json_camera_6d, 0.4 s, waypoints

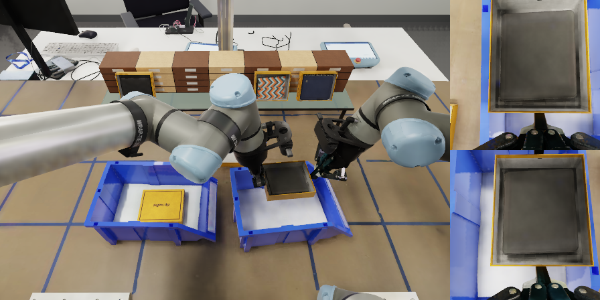R 240 68 686, -34 62 70, -10 -77 63, 0. L 93 78 676, 27 59 76, 10 77 -63, 0. Camera 759, 0 -62 -78
{"right": {"position": [0.240, 0.068, 0.686], "rotation": [-0.935, -0.146, -0.324, -0.100, -0.768, 0.632], "gripper": 0.000}, "left": {"position": [0.093, 0.078, 0.676], "rotation": [0.958, -0.247, -0.149, 0.099, 0.768, -0.633], "gripper": 0.000}}

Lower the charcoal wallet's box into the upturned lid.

{"right": {"position": [0.146, -0.030, 0.746], "rotation": [-0.924, -0.229, -0.306, -0.049, -0.724, 0.688], "gripper": 0.000}, "left": {"position": [0.000, -0.030, 0.737], "rotation": [0.959, -0.227, -0.168, 0.049, 0.720, -0.692], "gripper": 0.000}}
